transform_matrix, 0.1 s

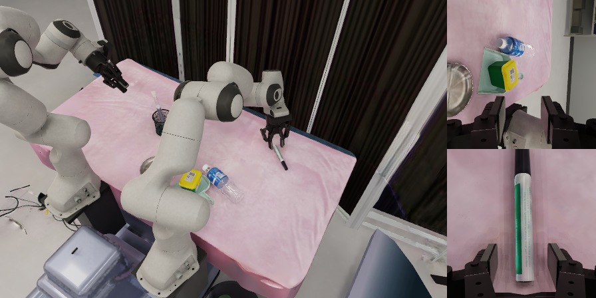R 637 -289 31, -27 -34 -90, -77 63 -1, 42. L 314 249 322, 4 -86 -51, 3 -50 86, 30. Camera -312 -667 1160, 53 37 -76, 58 -82 0
right matrix: -0.570 -0.775 -0.274 0.637 -0.694 0.632 -0.344 -0.289 0.440 -0.006 -0.898 0.031; gripper: 0.042
left matrix: 0.999 0.026 0.045 0.314 0.052 -0.504 -0.862 0.249 0.000 0.863 -0.505 0.322; gripper: 0.030

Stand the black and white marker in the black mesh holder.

right matrix: -0.570 -0.774 -0.275 0.632 -0.701 0.633 -0.330 -0.291 0.429 0.004 -0.903 0.026
